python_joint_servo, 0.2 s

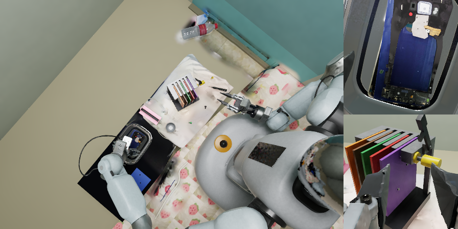R joints -70 28 -46 118 10 32 65, 283 -165 222, 96 22 -16, 22 -98 -1, 34. L joints 12 -36 34 -72 -9 24 58, 505 328 91, 11 -26 -96, -95 -31 -2, 91. Camera 347 147 1286, 7 -8 -99, -78 -63 0
right.servo_j([-1.219, 0.483, -0.799, 2.054, 0.182, 0.558, 1.130])
right.gripper.move(0.034)
left.servo_j([0.215, -0.627, 0.601, -1.249, -0.161, 0.416, 1.018])
left.gripper.move(0.091)

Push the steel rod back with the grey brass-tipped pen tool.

right.gripper.move(0.035)
left.servo_j([0.300, -0.555, 0.521, -1.305, -0.281, 0.483, 0.910])
left.gripper.move(0.052)
